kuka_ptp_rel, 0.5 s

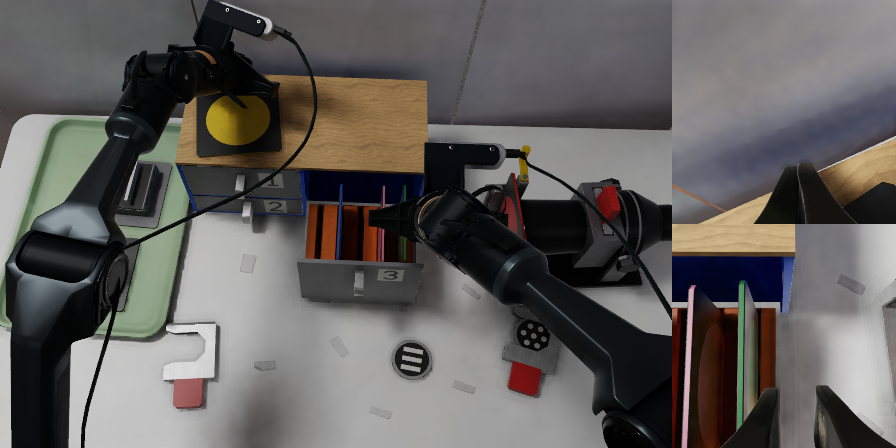R joints 35 101 -74 -28 46 52, 385 -117 177, 49 -1 -87, -1 -100 1, 15. L joints -10 137 -124 -14 38 20, 622 146 178, 66 -29 -69, -40 -92 1, 0. Camera -17 -7 956, 44 1 -90, 3 -100 0

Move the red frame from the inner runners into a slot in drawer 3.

R: PTP_REL {A1 -20.37, A2 -6.04, A3 7.17, A4 15.01, A5 -8.00, A6 -31.55}
R: GRIP(16.1)
